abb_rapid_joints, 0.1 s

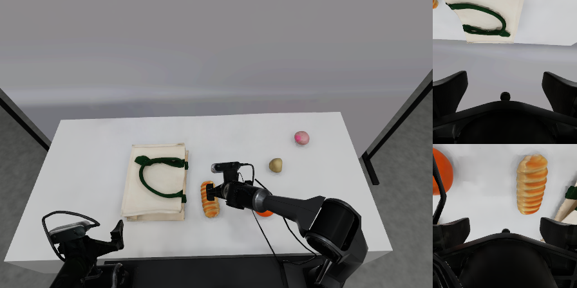R joints 47 103 -59 -31 35 70, 281 -36 152, 45 8 -89, -10 99 4, 99. L joints 2 0 -27 -1 63 0, 113 310 295, 85 1 -52, -4 100 -4, 99. Camera -104 -16 994, 57 2 -82, 0 -100 -2
T_ROB_R: MoveAbsJ [47.4,103.2,-58.8,-30.7,34.5,69.8], vmax, fine, tool0;
T_ROB_R: g_MoveTo 99.0;
T_ROB_L: MoveAbsJ [1.5,-0.4,-27.4,-0.6,62.9,-0.4], vmax, fine, tool0;
T_ROB_L: g_MoveTo 99.0;

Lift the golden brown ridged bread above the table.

T_ROB_R: MoveAbsJ [52.6,113.2,-62.7,-33.9,31.8,76.2], vmax, fine, tool0;
